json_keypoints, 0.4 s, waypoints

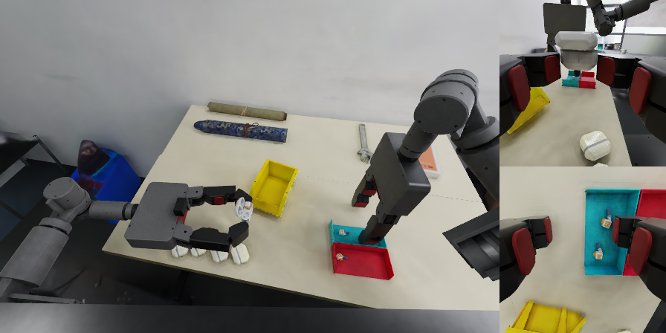R 516 -334 778, 1 0 -100, -99 11 -1, 106. L 451 15 899, -5 -100 -1, -100 5 0, 34. Base. Camera 138 0 1439, 67 2 -74, 2 -100 -1
{"right": {"points": [515.3, -334.7, 897.8, 578.6, -341.2, 778.1, 453.4, -327.6, 777.5]}, "left": {"points": [457.4, 135.2, 899.8, 424.1, 16.8, 899.0, 477.6, 13.9, 899.1]}, "base": [0.0, 0.0, 0.000]}

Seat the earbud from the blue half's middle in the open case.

{"right": {"points": [503.1, -338.6, 897.8, 566.7, -345.4, 778.3, 441.4, -331.5, 777.4]}, "left": {"points": [457.4, 135.2, 899.8, 428.9, 16.5, 899.0, 472.8, 14.1, 899.1]}}
